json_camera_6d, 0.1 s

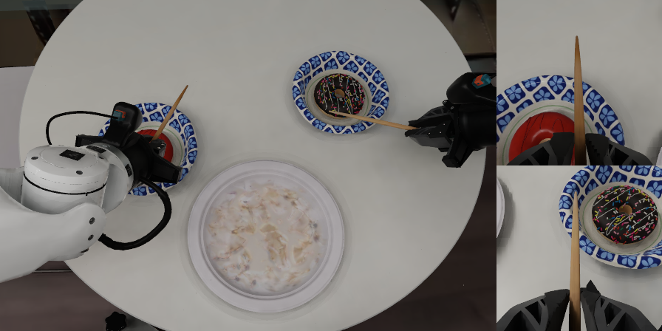R 261 -59 718, -53 4 85, 51 -79 35, 5. L -145 -40 699, 14 -30 94, 95 30 -5, 6. Camera 762, 0 -41 -91
{"right": {"position": [0.261, -0.059, 0.718], "rotation": [-0.683, -0.613, -0.397, 0.506, -0.790, 0.347], "gripper": 0.005}, "left": {"position": [-0.145, -0.040, 0.699], "rotation": [0.270, -0.903, -0.334, 0.952, 0.302, -0.048], "gripper": 0.006}}

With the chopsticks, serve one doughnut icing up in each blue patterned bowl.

{"right": {"position": [0.257, -0.032, 0.728], "rotation": [-0.628, -0.619, -0.472, 0.509, -0.785, 0.354], "gripper": 0.000}, "left": {"position": [-0.175, -0.027, 0.708], "rotation": [0.196, -0.905, -0.377, 0.974, 0.223, -0.028], "gripper": 0.000}}
